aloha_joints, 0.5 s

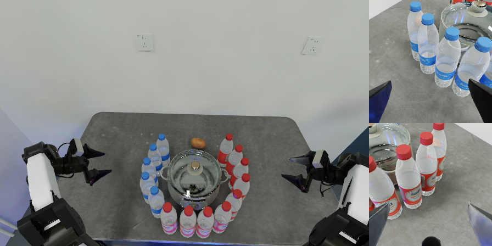R joints -36 94 92 -88 -57 -92, 321 -358 256, 48 69 -55, 81 -58 -1, 87. L joints 39 90 86 -90 58 96, 299 350 257, 49 -69 -54, -81 -59 1, 87. Camera -89 26 890, 70 3 -71, 6 -100 1
[0.686, 1.570, 1.496, -1.566, 1.008, 1.677, 0.99, -0.629, 1.644, 1.600, -1.532, -1.002, -1.605, 0.99]

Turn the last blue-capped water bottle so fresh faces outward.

done
